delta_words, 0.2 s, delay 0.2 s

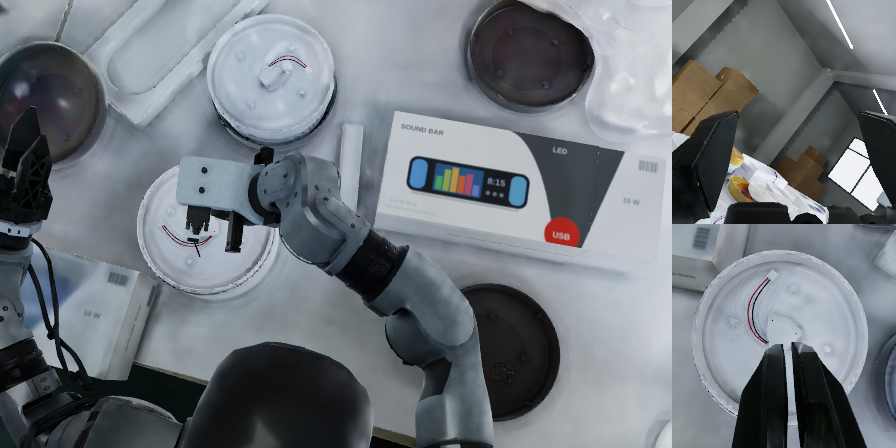R -135 803 193, -62 78 6, 10 1 99, 3. L -303 697 248, 39 -53 75, 45 -61 -66, 69. Camera 978, 0 98 21, 100 0 0

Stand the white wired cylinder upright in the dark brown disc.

R left 10 down 29 tipaway 1 ccw 1 tipleft 1 open 36 L right 0 tipaway 0 open 1
